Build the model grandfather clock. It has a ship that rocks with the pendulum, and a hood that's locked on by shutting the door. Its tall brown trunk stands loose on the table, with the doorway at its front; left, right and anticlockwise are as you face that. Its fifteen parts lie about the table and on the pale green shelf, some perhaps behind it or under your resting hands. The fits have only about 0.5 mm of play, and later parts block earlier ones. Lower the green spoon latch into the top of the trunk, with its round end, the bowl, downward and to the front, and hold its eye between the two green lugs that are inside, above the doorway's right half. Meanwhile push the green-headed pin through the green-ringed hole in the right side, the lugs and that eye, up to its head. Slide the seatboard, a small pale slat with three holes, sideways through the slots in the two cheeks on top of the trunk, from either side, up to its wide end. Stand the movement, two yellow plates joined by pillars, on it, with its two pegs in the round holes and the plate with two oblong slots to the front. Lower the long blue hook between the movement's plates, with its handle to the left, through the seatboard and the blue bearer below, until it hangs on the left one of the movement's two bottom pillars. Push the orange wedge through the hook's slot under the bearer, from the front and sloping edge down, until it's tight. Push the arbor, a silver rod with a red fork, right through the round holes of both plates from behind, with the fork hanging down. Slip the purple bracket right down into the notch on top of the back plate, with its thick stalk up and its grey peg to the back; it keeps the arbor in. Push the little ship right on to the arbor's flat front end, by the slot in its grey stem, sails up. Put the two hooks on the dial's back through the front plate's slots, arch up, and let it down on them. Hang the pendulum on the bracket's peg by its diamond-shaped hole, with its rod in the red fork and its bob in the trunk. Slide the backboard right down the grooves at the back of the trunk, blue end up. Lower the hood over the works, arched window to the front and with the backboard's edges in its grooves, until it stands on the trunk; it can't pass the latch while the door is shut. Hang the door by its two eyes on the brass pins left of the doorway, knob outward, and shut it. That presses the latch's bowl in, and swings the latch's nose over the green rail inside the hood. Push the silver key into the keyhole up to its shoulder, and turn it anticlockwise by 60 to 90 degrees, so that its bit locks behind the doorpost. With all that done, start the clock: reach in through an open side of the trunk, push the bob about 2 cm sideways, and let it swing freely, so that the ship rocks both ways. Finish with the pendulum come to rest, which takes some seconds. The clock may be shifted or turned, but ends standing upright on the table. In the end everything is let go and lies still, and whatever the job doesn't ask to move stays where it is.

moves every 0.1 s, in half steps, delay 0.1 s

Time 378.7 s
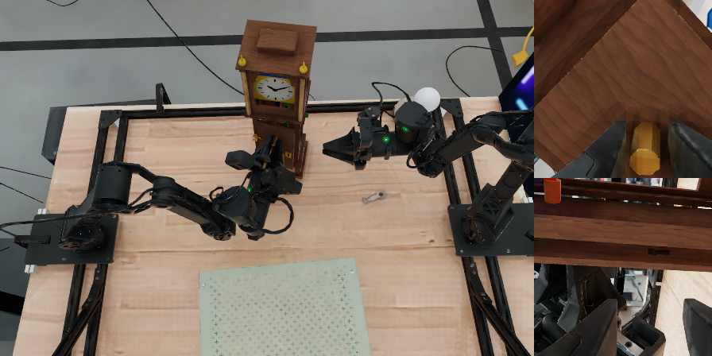C566 R522718361401509494508598517033 L494708363521488597568574495018

R498522469529474486500 L495504481
R499524470529476486500 L499502493
R500526472530476484500
R500528472530476484500
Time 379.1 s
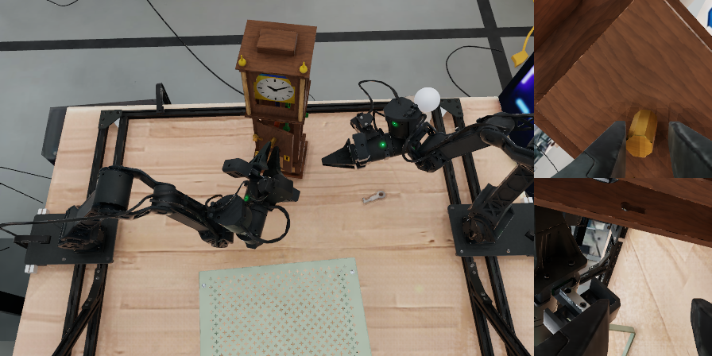C566 R522722356404520481513593535034 L493709360521487597567574495018

R504530474530478484500
R506532474530478484500
R511534474531476482500
R513534473531476482500
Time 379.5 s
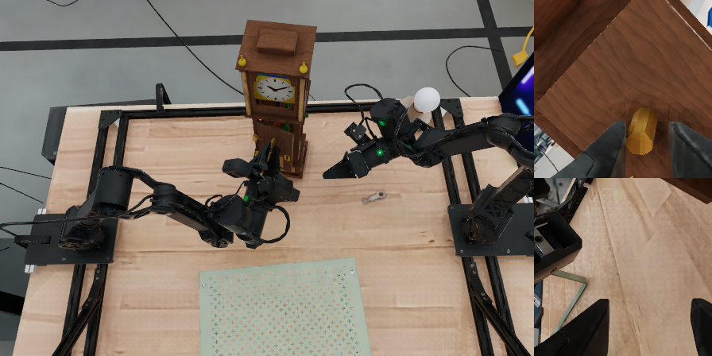C566 R523729350413538470515580558034 L493709360521487597567574495018

R517530474528476483500
R519528475528476483500
R523528479528474483500
R525526482528474485500
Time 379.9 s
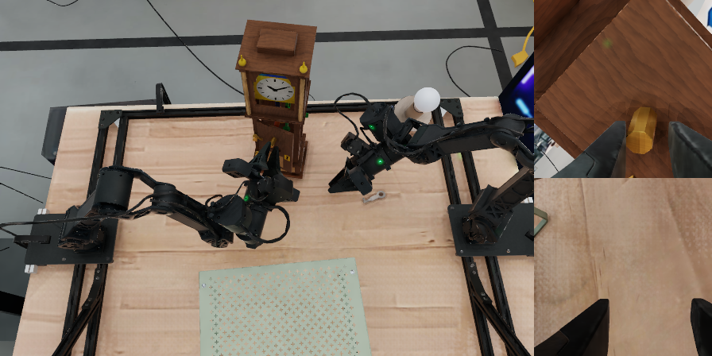C566 R527735344424554464511565575034 L493709360521487597567574495018

R527524487528474485500
R528520490529472486500
R530518495529472486500
R532520500529474488500
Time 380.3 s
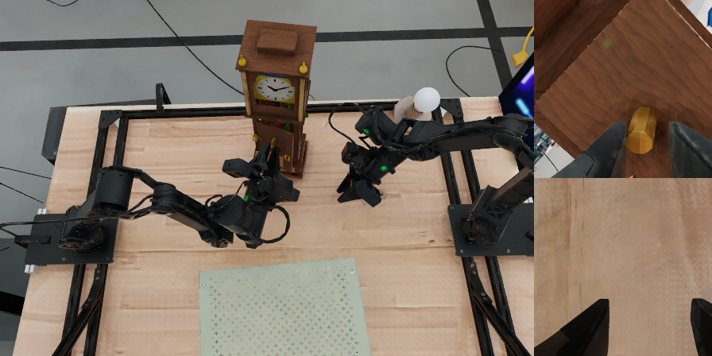C566 R533739342438568462501549587034 L493709360521487597567574495018

R533518505529474486500
R534516507528474485500
R537514511528474485500
R539514511528472485500
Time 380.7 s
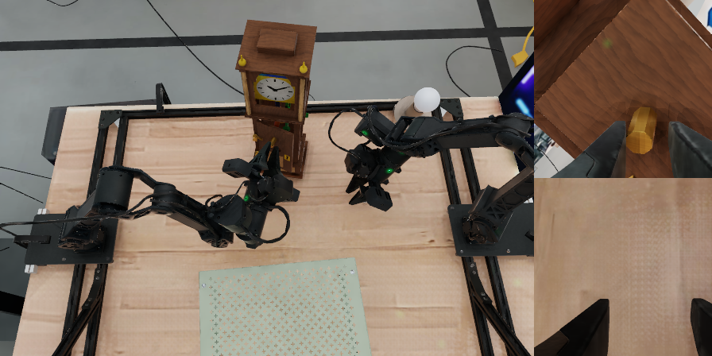C566 R540743343452580465487533594034 L493709360521487597567574495018

R540508512528472485500
R542508513526472485500
R540504514525474486500
R536502512522478487500
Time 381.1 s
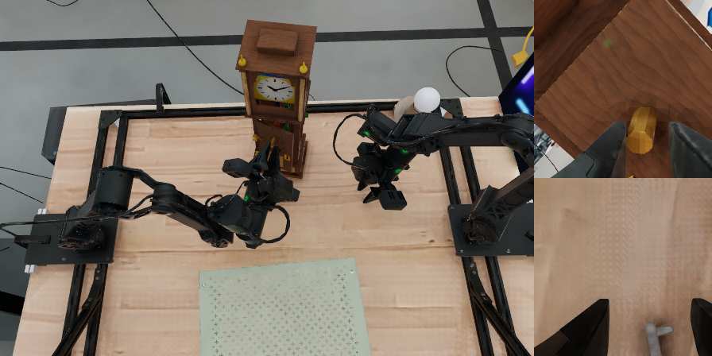C566 R548744345466590472471518594034 L493709360521487597567574495018

R530500510519484490500
R522500509514488493500
R519500506511490494500
R515498506509492495500
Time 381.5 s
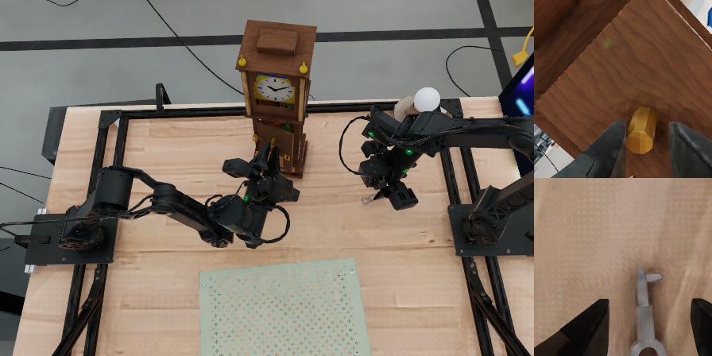C566 R553744347474594479462510592034 L493709360521487597567574495018

R513500505507494494500
R511500505506494496500
R509498504506494496500
R509498504505494498500
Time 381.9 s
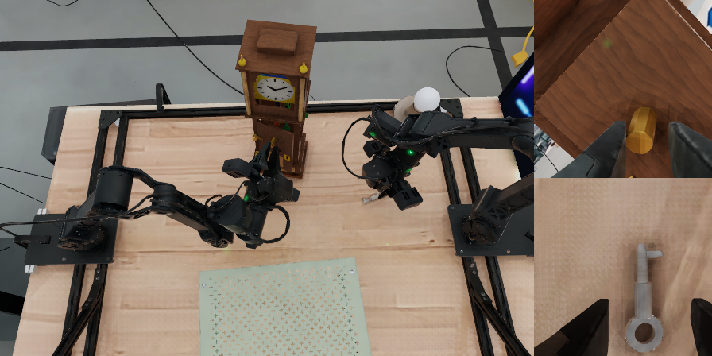C566 R555744347478596482459508591034 L493709360521487597567574495018

R511500505505496498500
R507500503
hold
hold
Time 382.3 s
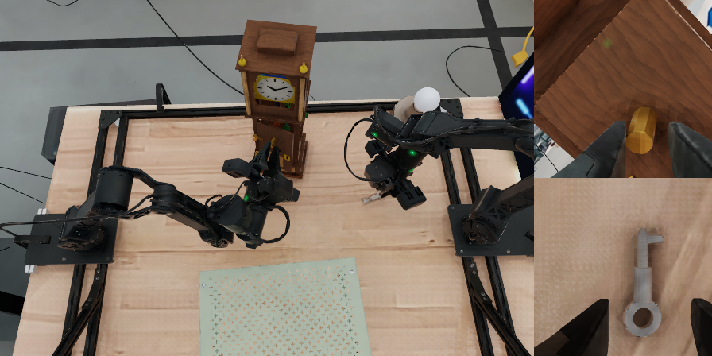C566 R557744348479596484457506590034 L493709360522487597567574495018

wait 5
R494516498503498499494
R491530496503498499494
R493526495502500501492
R494520498502502501495
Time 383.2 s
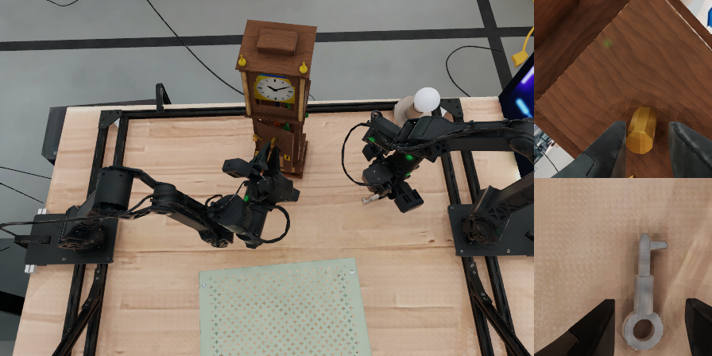C566 R555748347479597485456504590027 L493709360522487597567574495018

R495520496
R494520498
R497514497
R499512497
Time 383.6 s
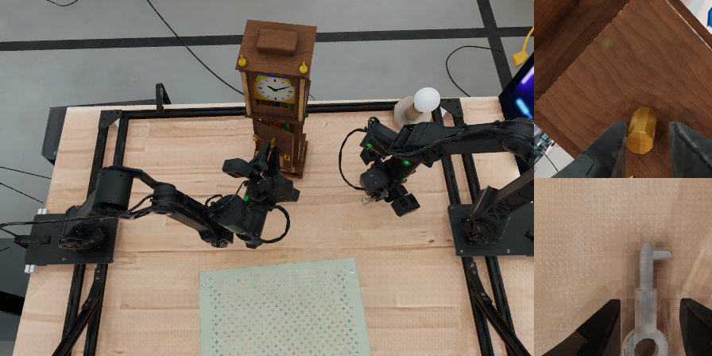C566 R555751347479597486456504590025 L493709360522487597567574495018

R499512497
R496512498
R498508499
R498508499
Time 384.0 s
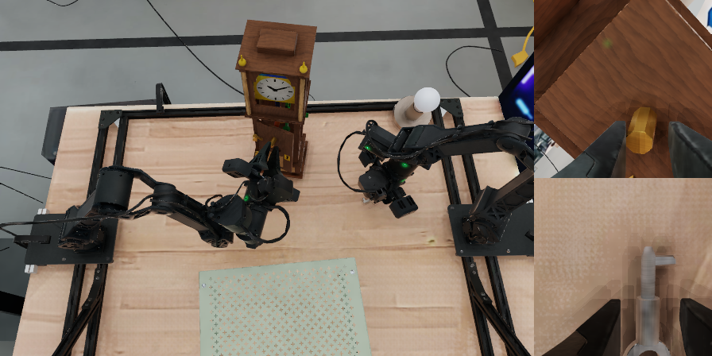C566 R554753347479597486456504590025 L493709360522487597567574495018

R498510499
R499508497
R500504500500500500494
R500502500500500500494
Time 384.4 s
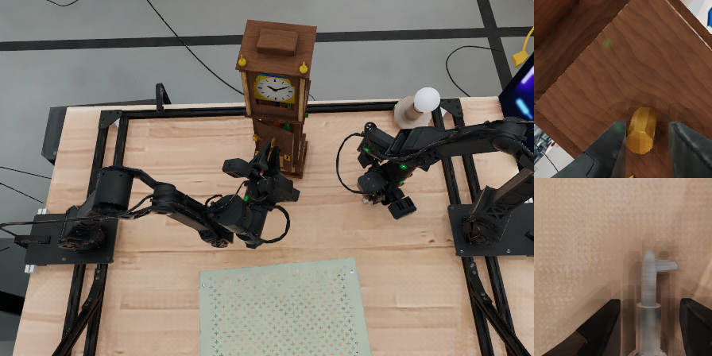C566 R554754346479597486456504590024 L493709360522487597567574495018

R500500500500500500488
R500500500500500500490
R500500500500500500491
R500500500500500500494
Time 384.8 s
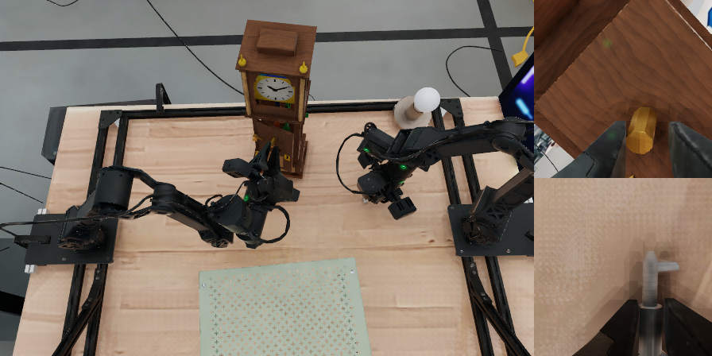C566 R554755346479597486456504590009 L493709360522487597567574495018

R500500500500500500495
R500500500500500500495
R500500500500500500495
R500500500500500500504
hold
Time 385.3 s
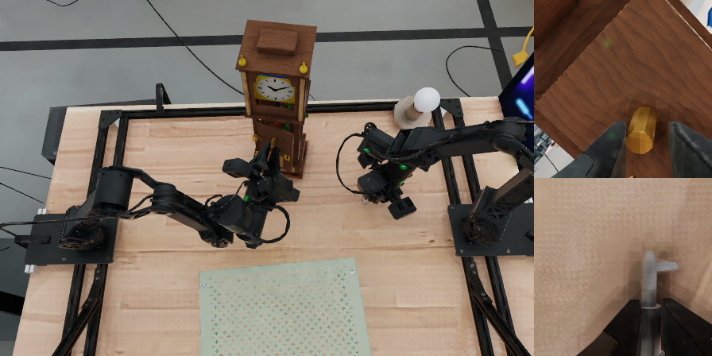C566 R554755346479597486456504590009 L493709360522487597567574495018

hold
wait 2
R500478500 L500498489498514499500
R500456500 L501496477494530500500
R489442500497512503500 L499496476486522488500
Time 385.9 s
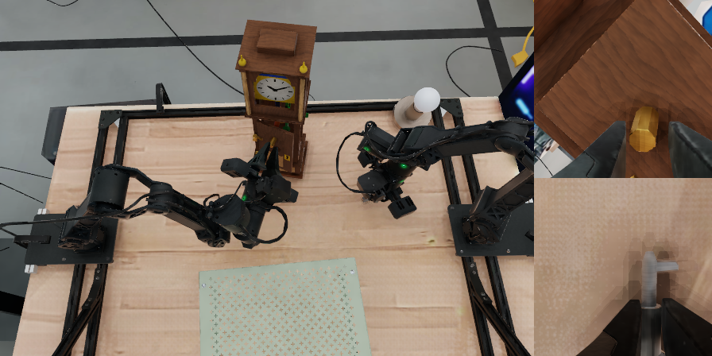C566 R554751346480597486456504590009 L493709358531489595566574487018

R479440498493522506500 L499498482477508476500
R468452498489532511500 L500496485474498468500
R467464497488534514500 L502496484472496467500
R465472497486536514500 L505498483474496468500
